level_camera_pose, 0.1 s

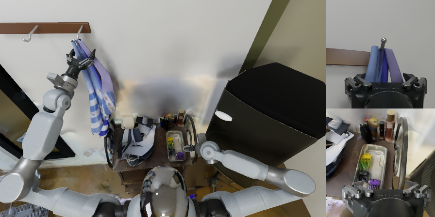R 218 1006 529, -12 84 53, 98 1 21, 102. L -362 439 756, 26 -35 90, 96 1 -28, 92. Camera 1235, 2 76 65, 100 -3 0
R554752382488584553598501521102 L409610439526465590596501472092

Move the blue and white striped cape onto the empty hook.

L409610439526465590596500472050
